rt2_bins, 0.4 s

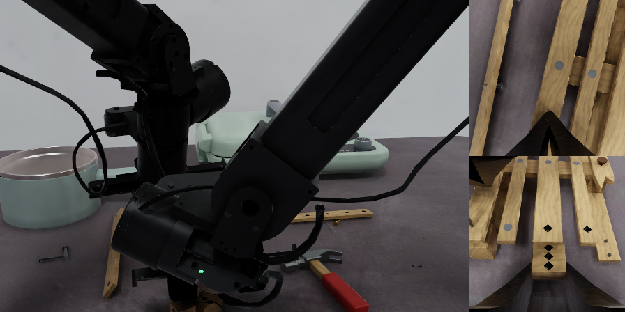R 245 21 21, 82 -1 -57, 2 -100 4, 26. L 326 82 51, 38 7 -92, 25 -97 3, 0. Camera -227 59 315, 94 -13 -30, -13 -99 0

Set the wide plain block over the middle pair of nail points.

0 135 128 128 127 128 127 209 129 127 128 126 127 128 255
